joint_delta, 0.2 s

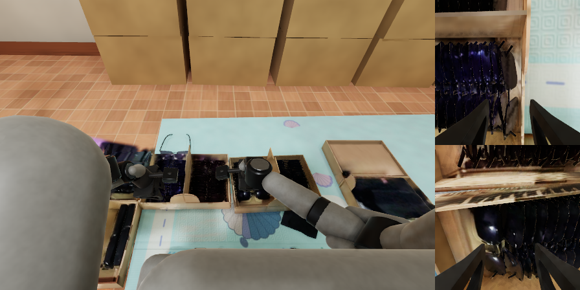R joints -10 15 -45 -90 -66 43 -69, 504 -49 71, 18 0 -98, 98 0 18, 48. L joints -19 58 -43 -93 -10 6 -49, 452 248 92, 9 -34 -94, -100 0 -9, 39. Torso joints 11. Base. Camera 64 60 733, 69 -1 -72, 0 -100 1

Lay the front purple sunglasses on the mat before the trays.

R508501500499501489513501 L502484508526495499488495 B500500500
